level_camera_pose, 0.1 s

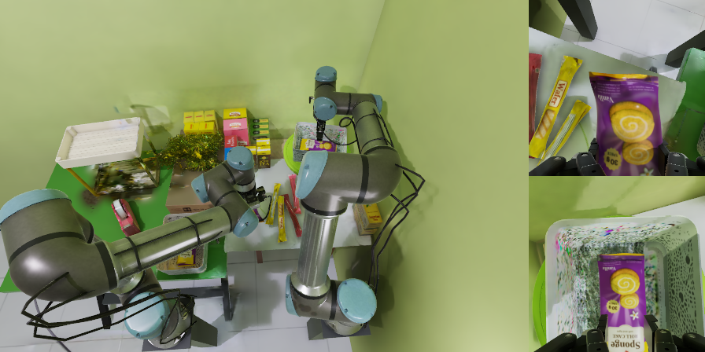R 224 912 831, 7 100 -2, -22 -1 -98, 40. L -87 932 488, -1 100 0, -93 -1 -37, 57. Camera 1098, -2 83 56, 100 2 0
R556728458507600498478499402040 L478733372499600500407499463057

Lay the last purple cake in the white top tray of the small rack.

R556721458506600497458499409041 L478727370499600500407499463057
